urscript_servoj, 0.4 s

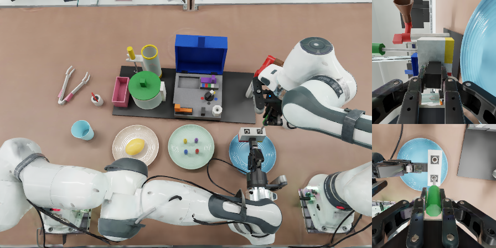R joints 27 -30 17 -153 17 119 -55, 232 -256 229, -13 3 -99, 99 1 -13, 22. L joints -97 76 -6 -50 86 87 -36, 169 -230 103, 99 -3 -10, -10 1 -99, 22. Camera -81 26 1034, 34 1 -94, 0 -100 -1
servoj([0.4752, -0.5296, 0.2926, -2.6653, 0.2929, 2.0776, -0.9663]) # right
rq_move(189) # right
servoj([-1.6860, 1.3231, -0.1013, -0.8718, 1.5090, 1.5153, -0.6359]) # left
rq_move(188) # left

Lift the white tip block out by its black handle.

servoj([0.4761, -0.4907, 0.3082, -2.6869, 0.3007, 2.1295, -0.9646]) # right
rq_move(255) # right
servoj([-1.6855, 1.3159, -0.1017, -0.8747, 1.5093, 1.5157, -0.6369]) # left
rq_move(254) # left
